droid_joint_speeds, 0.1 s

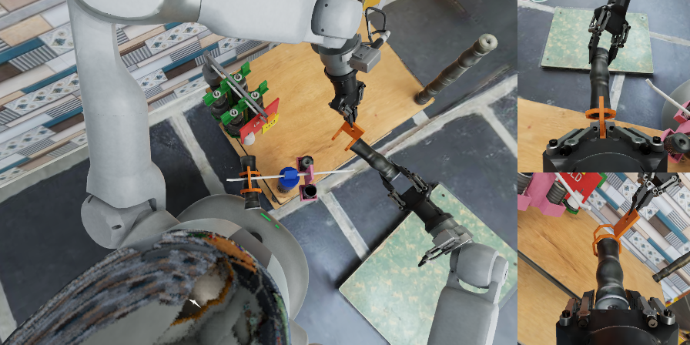R joints -36 28 3 99 18 17 -51, 498 -143 489, 33 86 -39, 76 0 64, 45. L joints 105 65 -66 -89 -86 16 52, 498 14 567, 0 -50 -87, -100 1 0, 6. Camera 128 8 1257, 16 14 -98, 67 -75 0

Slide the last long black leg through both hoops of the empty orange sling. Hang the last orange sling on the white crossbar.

[0.02, 0.04, -0.02, 0.02, -0.04, -0.05, 0.02, 1.00, 0.00, 0.00, 0.00, 0.00, 0.00, 0.00, 0.00, 1.00]
